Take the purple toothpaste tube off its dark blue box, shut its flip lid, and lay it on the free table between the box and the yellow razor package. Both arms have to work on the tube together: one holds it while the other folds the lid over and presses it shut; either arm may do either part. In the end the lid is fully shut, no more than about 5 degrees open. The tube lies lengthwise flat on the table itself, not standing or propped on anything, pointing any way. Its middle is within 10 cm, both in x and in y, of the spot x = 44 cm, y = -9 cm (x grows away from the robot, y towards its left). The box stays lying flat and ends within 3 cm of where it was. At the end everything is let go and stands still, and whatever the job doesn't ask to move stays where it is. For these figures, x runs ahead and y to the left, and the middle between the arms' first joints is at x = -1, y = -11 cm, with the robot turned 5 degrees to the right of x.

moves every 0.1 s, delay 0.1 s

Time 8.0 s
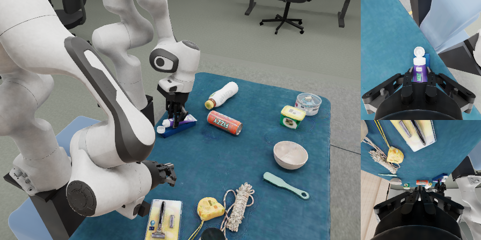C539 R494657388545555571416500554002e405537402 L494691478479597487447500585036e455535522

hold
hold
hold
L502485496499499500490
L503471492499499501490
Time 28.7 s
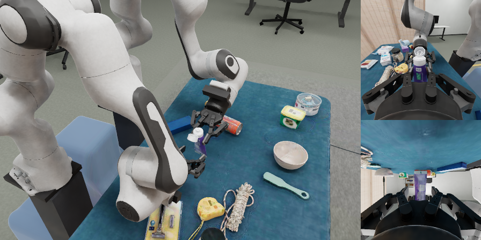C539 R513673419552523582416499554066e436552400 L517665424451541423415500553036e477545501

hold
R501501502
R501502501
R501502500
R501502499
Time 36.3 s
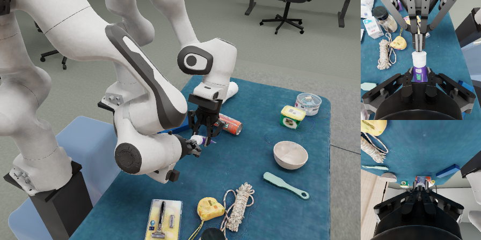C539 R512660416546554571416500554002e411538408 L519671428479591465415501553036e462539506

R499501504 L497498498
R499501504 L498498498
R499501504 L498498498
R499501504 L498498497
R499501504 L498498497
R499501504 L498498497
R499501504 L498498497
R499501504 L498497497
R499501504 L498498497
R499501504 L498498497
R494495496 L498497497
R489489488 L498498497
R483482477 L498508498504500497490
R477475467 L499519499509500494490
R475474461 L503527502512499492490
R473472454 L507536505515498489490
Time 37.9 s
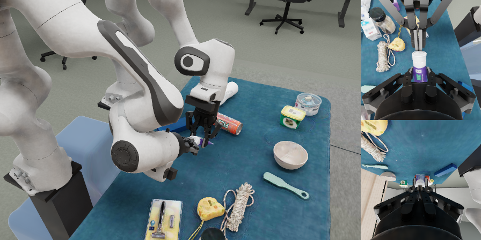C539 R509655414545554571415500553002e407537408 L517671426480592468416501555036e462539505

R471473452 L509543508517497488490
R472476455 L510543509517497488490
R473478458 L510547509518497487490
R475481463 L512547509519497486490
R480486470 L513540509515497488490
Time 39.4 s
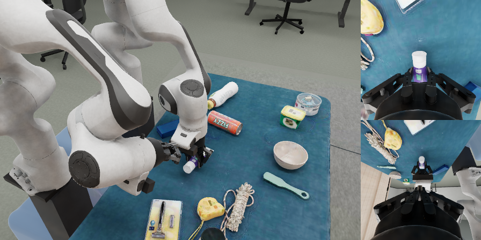C539 R497643395546553571416500554002e393535406 L515696427506600507416501554036e461549483

R502500501 L515516506502499496490
R502500500 L515514506501499497490
R502500500 L514511505501499497490
R502500500 L513510505501498497490
R503500500 L513509505501498497490
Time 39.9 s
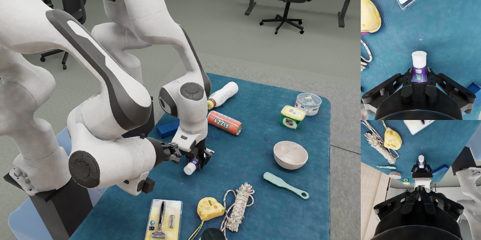C539 R497643395546553571416499554002e393535406 L516698427507599508416501555036e461550481

R502500500 L513509505501498497490
R502501501 L512508505501499497490
R501501501 L509506504
R501502500 L505503502
hold
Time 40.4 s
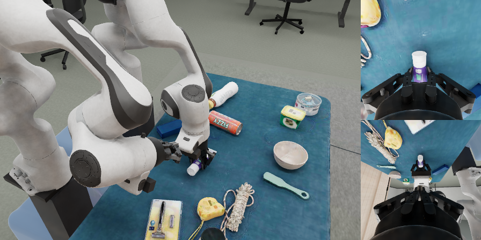C539 R497642395545553571416500554002e393535406 L519700428509599508415503553036e462552479

R501502499
R501502499
hold
hold
hold
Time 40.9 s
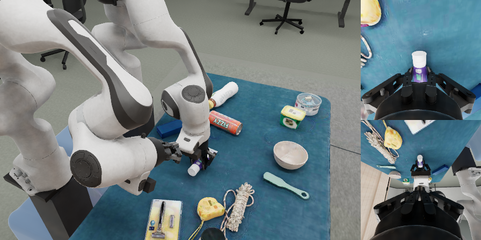C539 R497643395545553571416500554002e393535406 L519700428510599508416504553036e462552479

hold
hold
hold
hold
L500500501500500501528
L500500501500500501528
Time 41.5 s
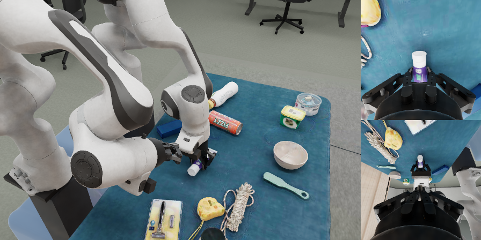C539 R497643395545554571415500553002e394535406 L519700428510599509416504554036e462552479

L500500501500500501528
L500500501500500501521
L500500501500500501512
hold
hold
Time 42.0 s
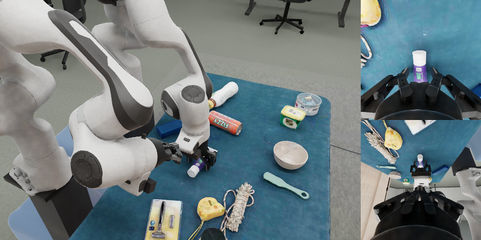C539 R497643395545554571415500553002e394535406 L519700428510599509416504553064e462552479

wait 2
L497500499
L497500499
L497500499
hold
L500483501
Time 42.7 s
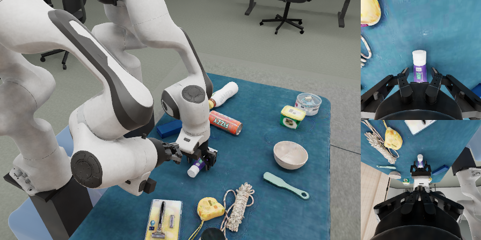C539 R497643395545554571415500553002e394535406 L519700428509599508416503554064e462552479

L501466503
L503451506
L506440509
L507437516
L507439521
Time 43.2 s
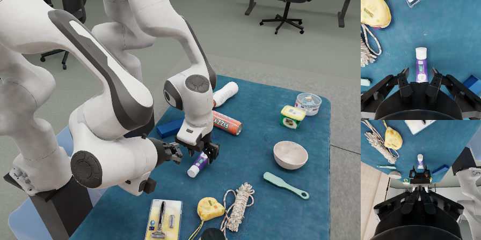C539 R498643395545553571416500554002e394535406 L521689428508599509416502554064e461547486

L501458520
L496476515
L493492511
L493500508
L494502506501498498500
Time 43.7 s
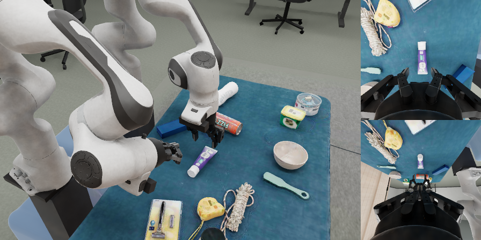C539 R498643395545553571416500554002e394535406 L524676432507599507416502555064e460541498

L496501505501498498500
L497499503
L499498501
L501497501
L501498500
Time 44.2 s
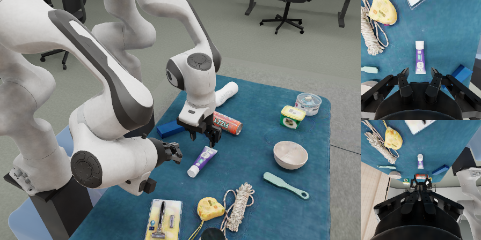C539 R498643395545553571416500554002e394535406 L522677433508599509416502554064e459541498

hold
hold
hold
hold
hold
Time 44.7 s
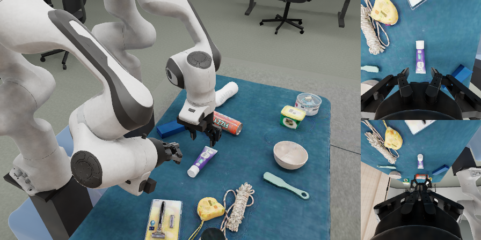C539 R498643395545553571416500554002e394535406 L522676434509599508415503553064e459540499

hold
hold
hold
hold
hold
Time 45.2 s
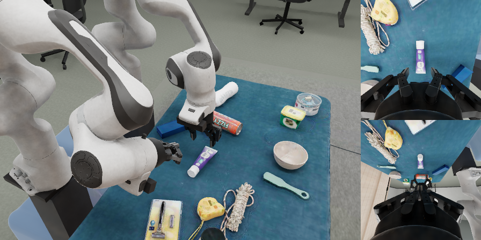C539 R498643395545553571416500554002e394535406 L522676434509599508415503553064e459540499

hold
hold
hold
hold
hold
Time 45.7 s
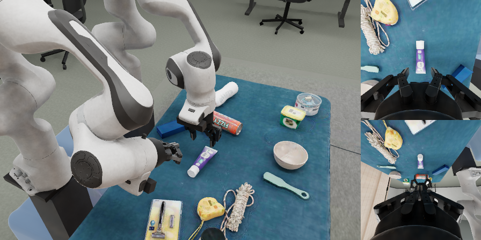C539 R498643395545553571416500554002e394535406 L522676434509599508415503553064e459540499

done
